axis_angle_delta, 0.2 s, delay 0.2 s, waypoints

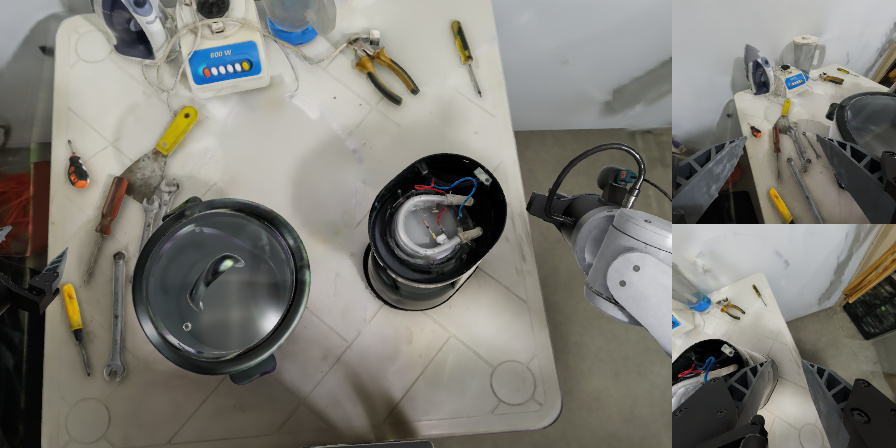R 360 -307 291, 53 -9 -85, -35 -93 -12, 35. L 357 395 255, 75 -31 -58, -41 -91 -3, 83. Camera 95 10 1150, 29 -2 -96, -6 -100 0

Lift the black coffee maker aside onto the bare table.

right position: -1.1 5.8 1.1; rotation: 0.14 0.58 -0.80 13.0; gripper: 3.4
